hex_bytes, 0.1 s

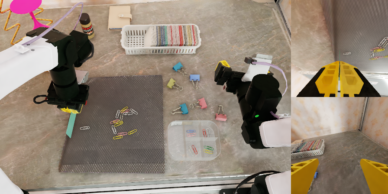R 278 596 401, 7 25 97, 99 12 -10, 93. L -215 624 276, -9 98 -18, 99 8 -9, 1. Camera 703, -1 89 45, 100 1 0

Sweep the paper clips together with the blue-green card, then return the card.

8008008008008008000007FC81A84F8067E0804FFF
